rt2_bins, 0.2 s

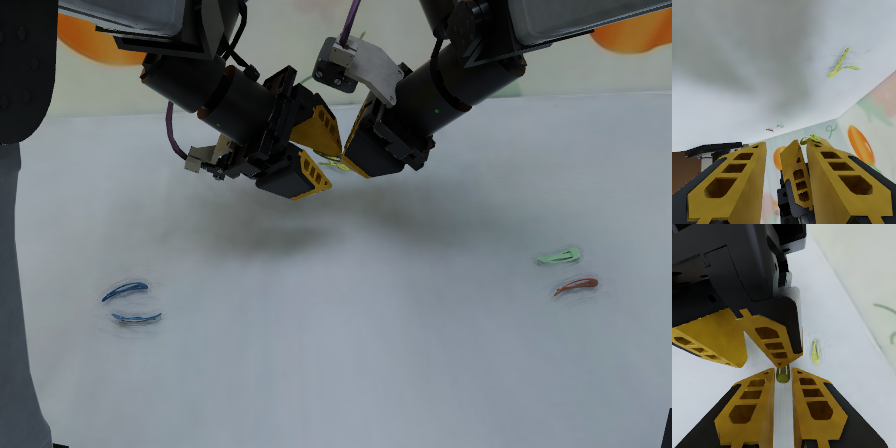R 373 -18 77, 19 63 -75, 95 -31 -2, 12. L 358 12 75, -5 -72 -69, 93 -29 24, 35. Camera -113 36 530, 65 -5 -76, -7 -100 0

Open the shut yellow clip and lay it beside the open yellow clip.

0 128 128 128 128 128 128 255 128 127 125 128 128 128 157
